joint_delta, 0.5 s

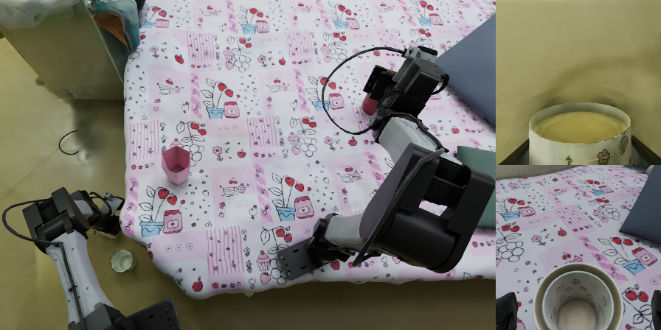R joints -47 79 41 18 3 -4, 283 -550 652, 60 -72 -34, -75 -66 9, 90. L joints 15 198 122 -10 6 54, 394 317 32, 9 -9 -99, -63 -78 1, 58. Camera 5 19 1161, 35 -23 -91, -39 -92 8

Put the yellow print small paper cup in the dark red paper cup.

R504490502494499499501 L500494495499501497499
